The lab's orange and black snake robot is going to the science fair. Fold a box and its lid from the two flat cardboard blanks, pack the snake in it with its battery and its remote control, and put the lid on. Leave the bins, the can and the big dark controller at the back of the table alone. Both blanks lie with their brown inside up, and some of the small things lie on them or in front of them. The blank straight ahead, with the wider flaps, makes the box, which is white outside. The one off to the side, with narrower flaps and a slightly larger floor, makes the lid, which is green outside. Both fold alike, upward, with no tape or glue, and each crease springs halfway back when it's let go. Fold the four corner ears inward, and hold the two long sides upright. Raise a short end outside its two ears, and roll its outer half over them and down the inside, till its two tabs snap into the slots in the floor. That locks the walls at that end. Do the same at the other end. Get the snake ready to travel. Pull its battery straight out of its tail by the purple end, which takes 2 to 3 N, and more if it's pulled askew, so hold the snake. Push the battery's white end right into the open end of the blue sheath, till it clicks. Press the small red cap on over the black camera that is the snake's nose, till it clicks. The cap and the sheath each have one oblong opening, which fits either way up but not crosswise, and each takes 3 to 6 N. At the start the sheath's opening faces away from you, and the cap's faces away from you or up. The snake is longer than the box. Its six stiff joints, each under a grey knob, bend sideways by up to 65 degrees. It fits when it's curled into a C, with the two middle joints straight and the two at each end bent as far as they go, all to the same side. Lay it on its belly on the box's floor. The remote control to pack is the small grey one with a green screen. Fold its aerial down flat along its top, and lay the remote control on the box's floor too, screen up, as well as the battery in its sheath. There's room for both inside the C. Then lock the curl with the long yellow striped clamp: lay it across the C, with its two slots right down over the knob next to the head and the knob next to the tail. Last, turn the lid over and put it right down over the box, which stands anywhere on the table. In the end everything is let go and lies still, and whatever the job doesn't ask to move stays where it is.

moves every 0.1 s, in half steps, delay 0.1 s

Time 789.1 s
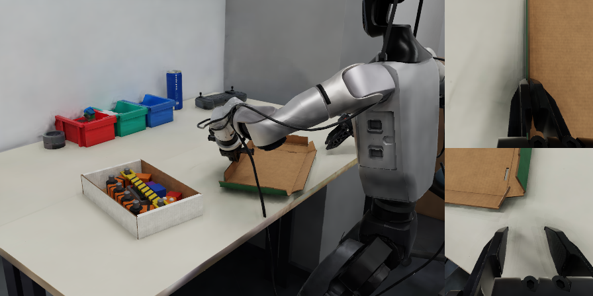C521 R573612563434575508517504598047e645568541 L510613530521577560596497471002e519566461

R502498506
R501498504
hold
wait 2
R493504488503484500500
R482510476504470499500
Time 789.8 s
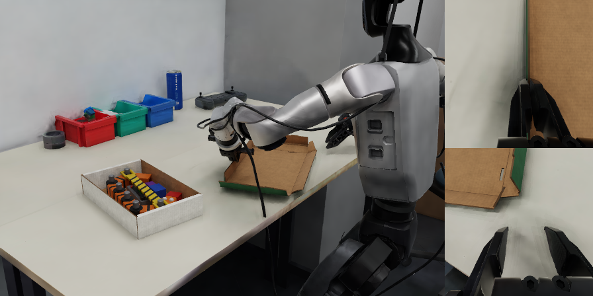C521 R573612564434575510517501599047e645568542 L510613530521577560596497471002e519566461

R479516466506458498514
R480520464505458496514
R481520471506464495518
R479518478507472496512
R479516491506486498512
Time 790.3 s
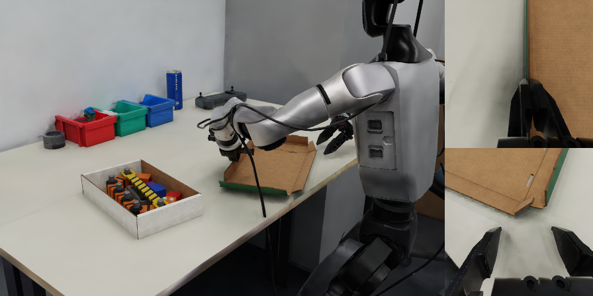C521 R568613558434575496489495599067e642567546 L510613530521577560596497471002e519566461

R479512500503494497507
R478510505
R480510507
R482506507485502494500
R484502506475502492500
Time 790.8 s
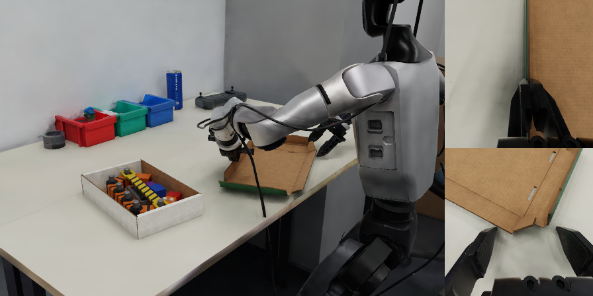C521 R562614558434575494483493598076e637569550 L510613530521577560596497471002e519566461

R481498505464502491500
R475492505458502493500
R468492506463502497500 L503500497
R464494507472502500500 L506500498
R467498501480498501500 L509500498
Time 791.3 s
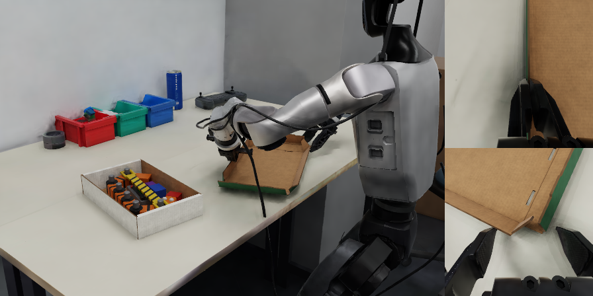C521 R557613560438575477483517597077e629570555 L508613530518577561596498473002e519566461

R475500495484494500500 L507500499
R481500487490490501500 L507500499
R482496481494488502500 L506500500
R481494477503492503500 L507500502
R481492474511498504500 L507500502
